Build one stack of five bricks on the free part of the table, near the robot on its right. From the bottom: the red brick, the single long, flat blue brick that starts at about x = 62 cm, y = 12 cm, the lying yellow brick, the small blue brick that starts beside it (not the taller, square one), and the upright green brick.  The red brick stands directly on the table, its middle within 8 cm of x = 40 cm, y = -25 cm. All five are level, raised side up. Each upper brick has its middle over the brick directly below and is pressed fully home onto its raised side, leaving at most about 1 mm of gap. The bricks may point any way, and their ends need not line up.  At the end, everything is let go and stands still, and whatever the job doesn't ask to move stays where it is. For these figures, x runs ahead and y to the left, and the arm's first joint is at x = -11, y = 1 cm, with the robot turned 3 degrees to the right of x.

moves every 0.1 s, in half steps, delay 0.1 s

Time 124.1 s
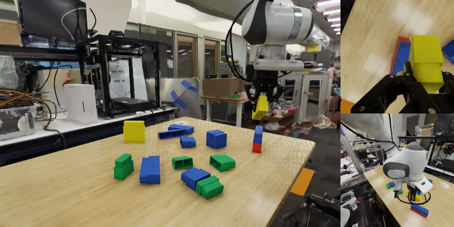C513 R585538431497599513403494523032e596394341

R525512525545522478490
R527526529545522476490
R526534535545520474490
R526542537545518474490
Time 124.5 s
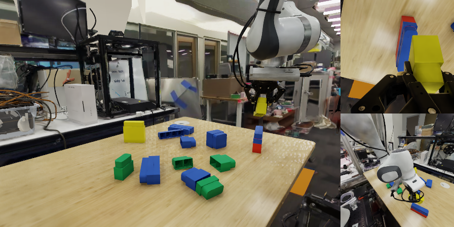C513 R587539435508594534406496533032e587397339

R528544541543518474490
R527532531533514482490
R524526533529510483490
R520520535525508487490
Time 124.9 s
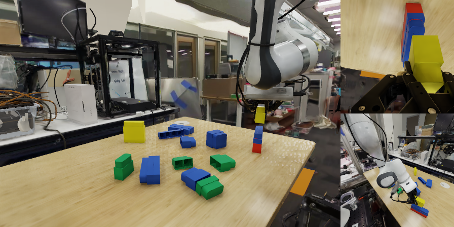C513 R589546438520586547408500540032e570409340

R518512533523508489490
R513512527518506493490
R507512518514504495490
R503512514510502496490
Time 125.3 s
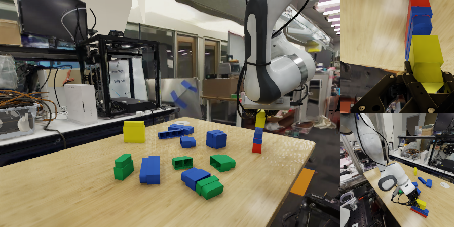C513 R591550441526581553410501543032e561417341

R503510512510502498490
R501508512508500498490
R503508512508500500490
R503504512508500500490
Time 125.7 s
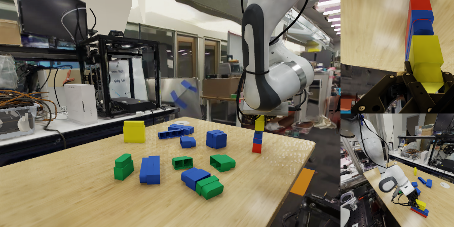C513 R591553441527580553410502543032e559421341

R505498512508502500490
R506494510508502500490
R504490510506502500490
R504490508506500500490
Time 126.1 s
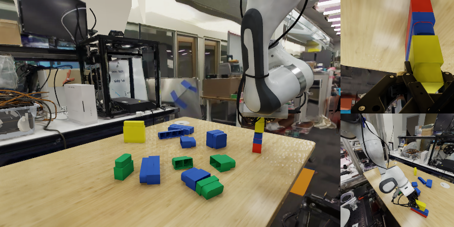C513 R591554442527580554410502543032e558422342

R504490508506500500490
R504490506
R504494504
R504496502
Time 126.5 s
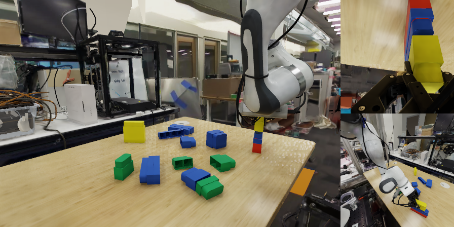C513 R591553443527579555410500544032e558423342

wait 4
R500504498
R500510496
R500516496500502500490
R498520494
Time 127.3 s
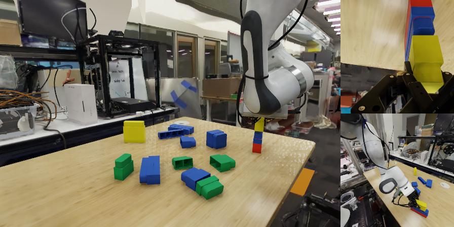C513 R592553443527578556410500544032e558423342

R496522496
R496518498
R496512502
R496508504
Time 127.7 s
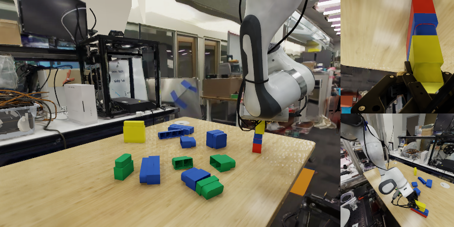C513 R592555441528578556410501544032e557425342

R496506506
R494506506
R494506504
R494504504
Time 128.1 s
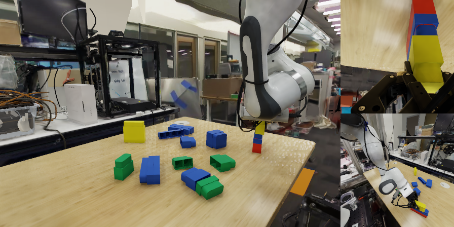C513 R592556442528578556410501544032e557425343

R498504502
hold
hold
hold
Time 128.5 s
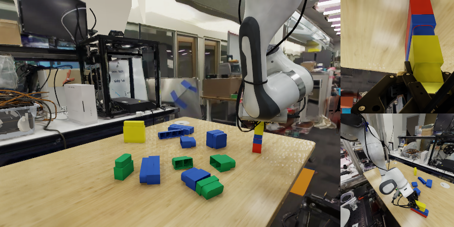C513 R592556442528578556410500545032e557426343

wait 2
R498504500
R498510500
R498514502
R500512502
R502508502
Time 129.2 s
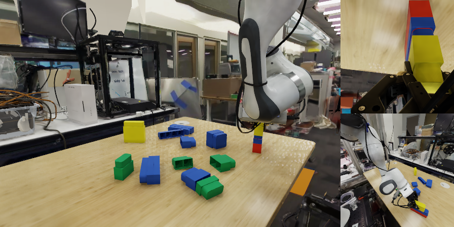C513 R591558442527578556410500545032e557426344

R502504502
hold
hold
hold
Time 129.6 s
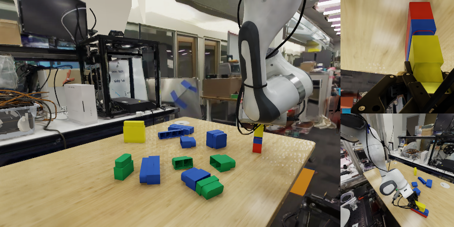C513 R591558442528578556411500545032e556427344

R500504500
R502510500
R502520496498500498490
R502528494
R503534488494500498490
R503540482492502498490
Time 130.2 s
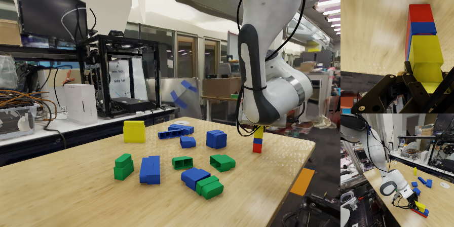C513 R591560442528578556411500545032e556428345

R505546476488502495490
R505552470486502495490
R508562466484502495490
R508570460482502495490
R508570460482502495490
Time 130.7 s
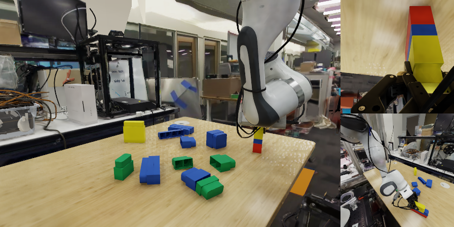C513 R591561442528578556411500545032e556429345

R508570460482502495490
R505552470486502495490
R505534480490502498490
R502518490494500498490
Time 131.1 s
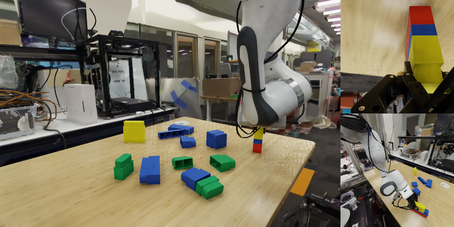C513 R591561442528578556411500545032e556429345

R502504498498500498490
R502504498
R500504498
R500504498
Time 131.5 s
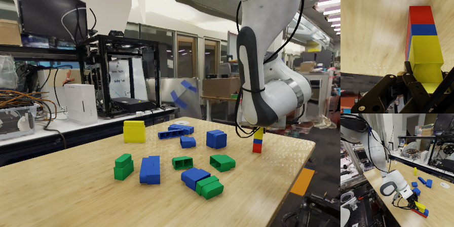C513 R592561442528578556411499546032e556429345

R500504498
R500504498
R500504498
R500504498
R500504498
R502504496
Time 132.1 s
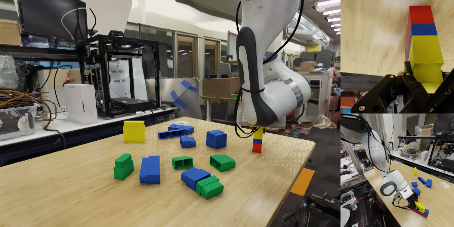C513 R591561442528578556411500545032e556429345

R502504496
R502504496
R502504496
R502504496498500500540
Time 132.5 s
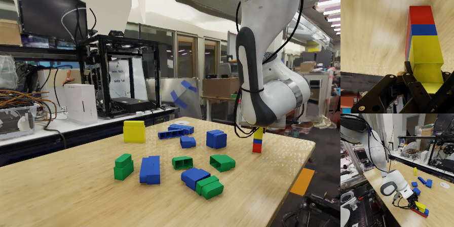C513 R591561443528578556411500545032e556430345

R502504496498500500540
R502504496498500500540
R500500500500500500540
R498494504500500502539
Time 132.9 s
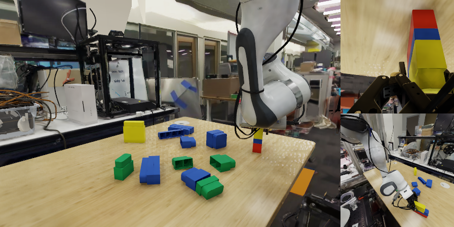C513 R592562442529579555411502545053e555430345

R496492504502500502530
R498492504502500502522
R498492502500500502513
R500494502500500502505
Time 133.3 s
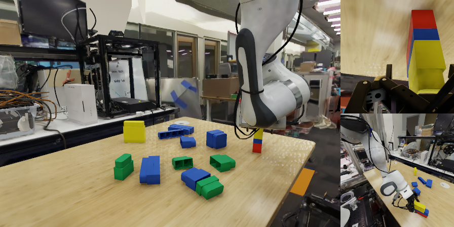C513 R592562442529579555411502545088e555430345

R500494502
R500494500
R498494500
R498496498
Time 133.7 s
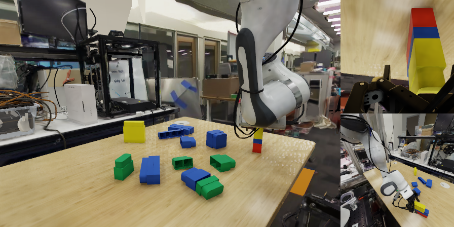C513 R592562442529579555411501545088e556430346

R498498496
R500500496
R502502494
R500490492
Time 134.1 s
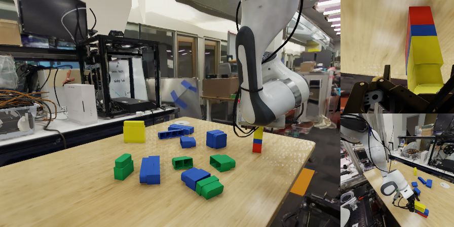C513 R591561443528579555411500545088e556429346

R499480488
R493450480
R487424473
R472402467496506504500
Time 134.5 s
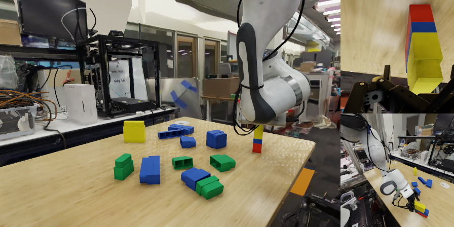C513 R591558442528579555410501544088e557426344

R456392460492512510500
R435410469485520521500
R419434480479528531500
R416460496476532535500
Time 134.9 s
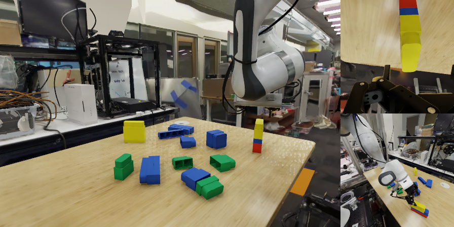C513 R585545439527582551413499549088e558416332

R413474512476536537500
R411486522478538537500e529478517
R411494526478538537500e523488529
R413504526480536535500
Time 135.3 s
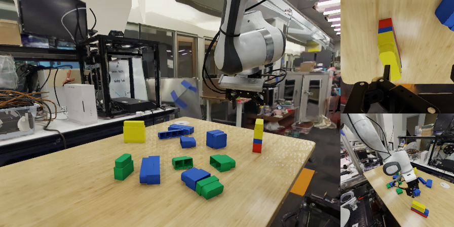C513 R574541439519591536422492562088e563410330

R415510526480536535500
R409518526478538535500
R401524523476540537500
R399528525476540537500
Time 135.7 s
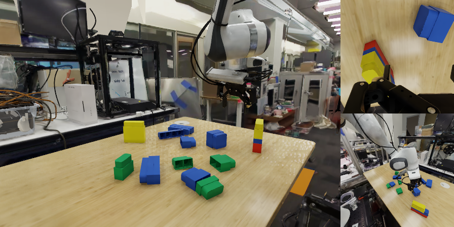C513 R564541442508597524434487574088e566409335

R399534525476538535500
R405540526476536533500
R411546524477536529500
R409558526477538529500
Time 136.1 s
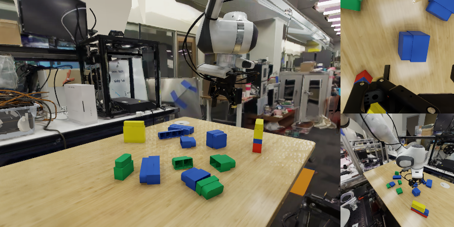C513 R551543445491599511451486586088e569411343

R405566526475538531500
R403574526475538531500
R407580526475536529500
R429568519481528519500
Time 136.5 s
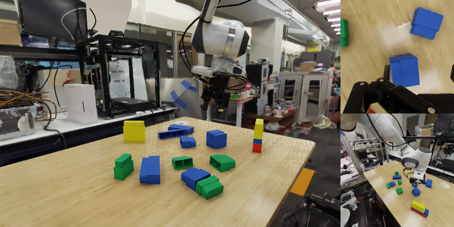C513 R541547448477597504465488593088e569416349

R435568515481524517500
R437566511481524515500
R444560507483520513500
R448560508485520511500e492556538
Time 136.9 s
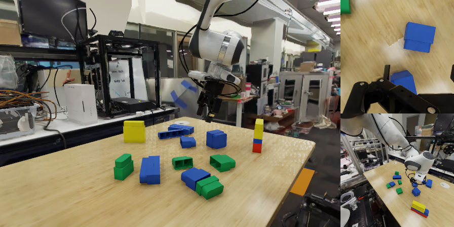C513 R533553450468595500476492597088e569422356

R452558506485518511500
R454554504485518511500
R462548502488516507500
R466548500488514507500
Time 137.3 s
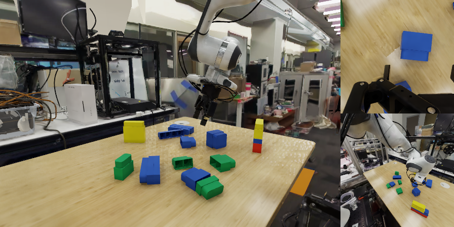C513 R530556452464593498481494598088e570425359

R464546496488512505500
R462548496488512507500
R468546495490512506500
R468546495490512506500
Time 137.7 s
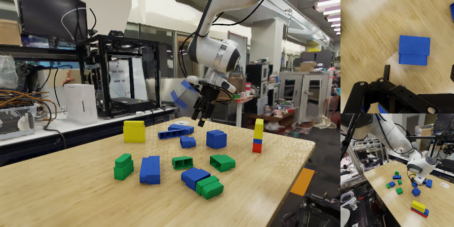C513 R528557453460592498484496599088e570427361

R470546495488512505500
R470544495490512504500
R474542493490510504500
R476538491490508502500
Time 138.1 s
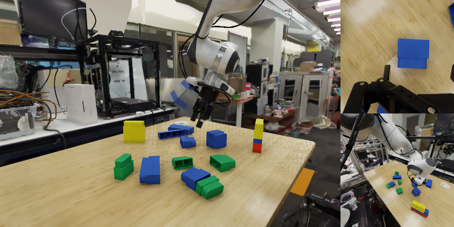C513 R526558453459591497486496599088e570428362

R478538491492508502500
R478536491492508502500
R480536491492508502500
R482534491492506500500
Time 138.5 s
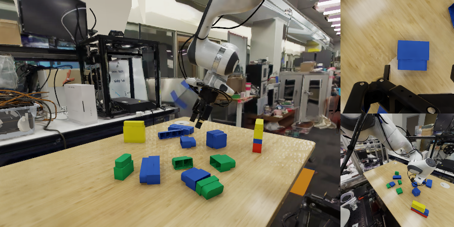C513 R525560453458591497487498599088e570430362

R488526495494504500500
R494514500
hold
R500494502
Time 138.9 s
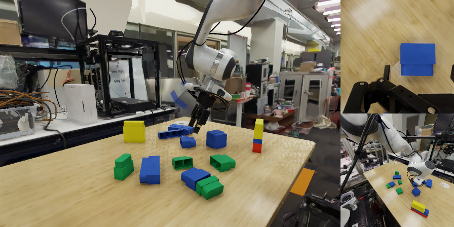C513 R524564452458591495489501599088e568433363

R502490500
R504492498
R504494496
R504494496
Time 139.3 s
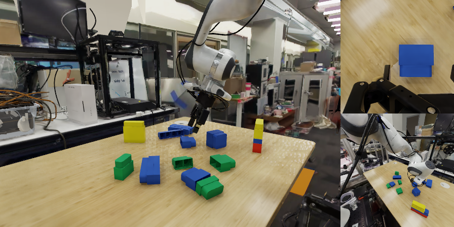C513 R523564452458591495489501599088e568433363

R502494494
R502496494
R502496494
R502496494
R502496494
R502498494
R504498494
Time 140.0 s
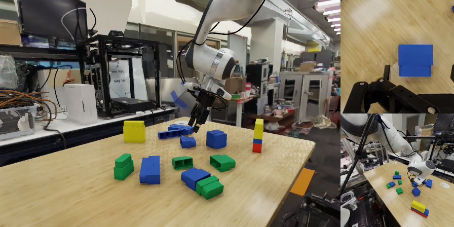C513 R523563452458590495489501599088e568433363

R504500496
hold
hold
hold
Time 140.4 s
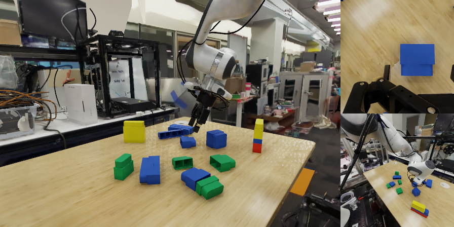C513 R524563452458591495490501599088e568432363

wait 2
R496508502
R492514502
R488528507
R483544511
R481560513
R479568517
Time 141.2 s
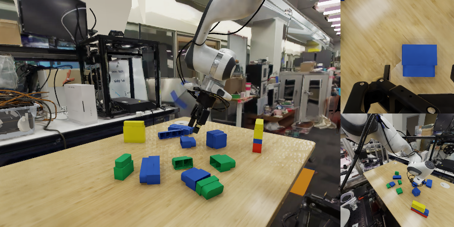C513 R523565451458591494489502599088e568434363

R479566521
R481560525
R481552527506502502500
R483544529506502502500
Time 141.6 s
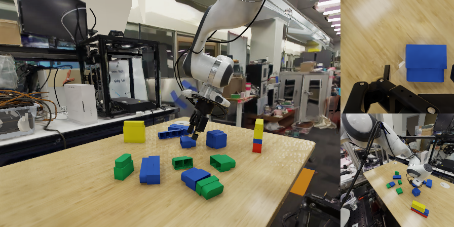C513 R522572450459591493488503599088e566438364

R483538527506502502500
R487534523506502502500
R491532518504502502500
R493532514
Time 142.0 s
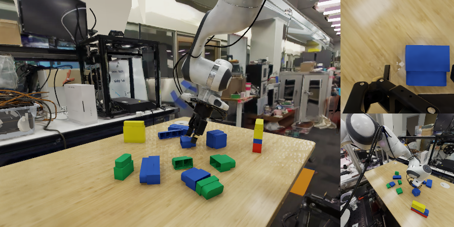C513 R521574450460591493488502599088e566440365

R493528516504502504500
R493524518506502504500
R493520520506502504500
R493518520
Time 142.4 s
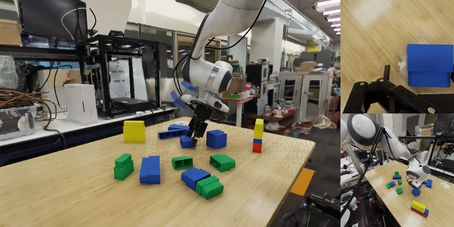C513 R521576449459591493488502599088e566441365

R493518518
R493518518
R493516516
R495512514
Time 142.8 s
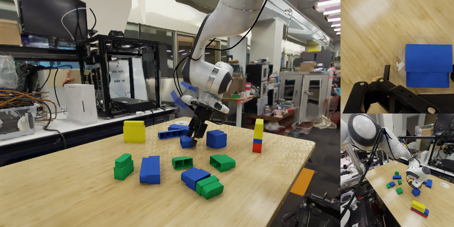C513 R521577450458591495489501599088e566442365

R496506510
R496502506
R496498502
hold
